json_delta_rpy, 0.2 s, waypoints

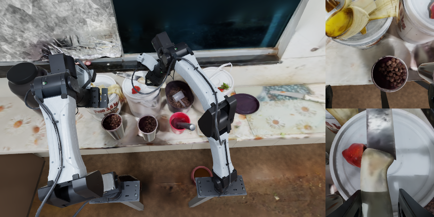R 413 60 245, 25 52 -82, 90 -43 0, 37. L 272 265 303, 46 -2 -89, -3 -100 1, 98. Camera -119 21 836, 54 -2 -84, -5 -100 -1

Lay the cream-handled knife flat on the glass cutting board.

{"right": {"position": {"x": -11.0, "y": -25.2, "z": 8.1}, "rotation": {"roll": -0.1, "pitch": 0.2, "yaw": -5.7}, "grip": 0.32}}
